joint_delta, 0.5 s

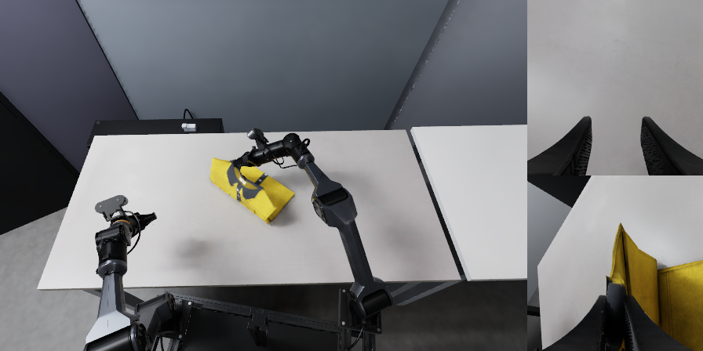R joints 27 147 -130 68 65 -37, 477 78 146, 2 90 -44, 56 -37 -74, 12. L joints 12 60 -38 5 34 -7, 247 401 170, 56 25 -79, 41 -91 0, 36. Camera -136 -2 1013, 54 -1 -84, -3 -100 -1

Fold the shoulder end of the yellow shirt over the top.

R460559435492500528488 L538503497508496495501
